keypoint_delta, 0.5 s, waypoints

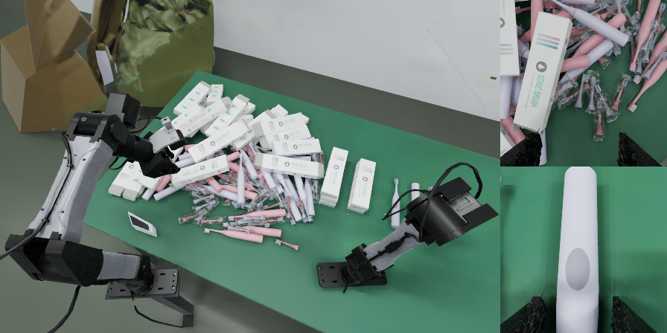R 583 868 405, 21 70 68, 95 1 -31, 44. L -210 610 418, 47 85 24, 45 0 -89, 50. Camera 884, 0 83 56, 100 0 0

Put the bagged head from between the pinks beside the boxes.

R474411499488518483496518481 L501501499501500497497500504
